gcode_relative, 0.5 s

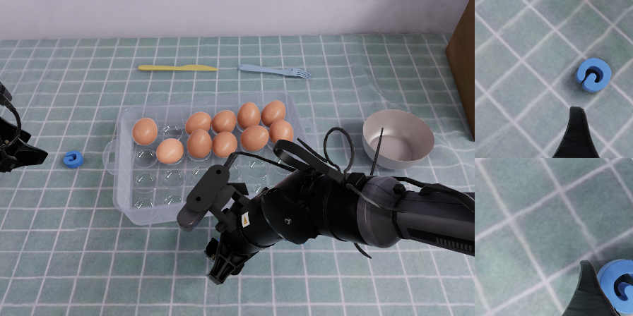R 296 77 19, 23 40 -89, 86 -51 0, 46. L 433 382 79, 40 -40 -82, -70 -71 1, 49. Camera 48 48 543, 61 1 -79, 0 -100 -2

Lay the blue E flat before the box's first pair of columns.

T1 G91 G1 X-4.1 Y-40.7 Z53.8 A-3.6 B8.6 C-20.7 S47.0
T2 G91 G1 X0.0 Y0.0 Z0.0 A0.0 B0.0 C0.0 S50.6
